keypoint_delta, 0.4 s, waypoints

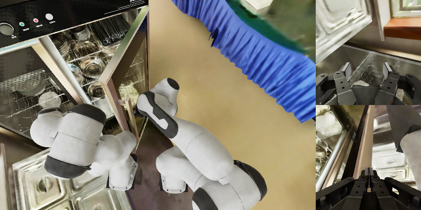R -106 851 419, -58 82 -3, 17 8 -98, 1. L -621 979 313, -79 61 2, -61 -79 -4, 61. Camera 1259, 2 88 48, 100 -2 0

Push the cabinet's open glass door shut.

R429509507492493505490494514 L481502500499499493506505489
